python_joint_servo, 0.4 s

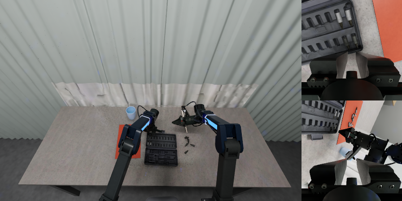R joints 0 125 88 -32 -60 -1, 456 -109 213, 16 87 -46, -30 49 82, 21. L joints -23 149 120 -53 -3 -3, 470 53 67, 10 0 -99, 35 93 3, 16. Camera -56 67 1016, 67 -2 -74, -3 -100 0
right.servo_j([-0.003, 2.186, 1.539, -0.567, -1.051, -0.023])
right.gripper.move(0.021)
left.servo_j([-0.406, 2.594, 2.087, -0.921, -0.055, -0.057])
left.gripper.move(0.016)

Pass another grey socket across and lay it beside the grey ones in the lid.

right.gripper.move(0.022)
left.servo_j([-0.318, 2.393, 1.774, -0.830, -0.043, 0.840])
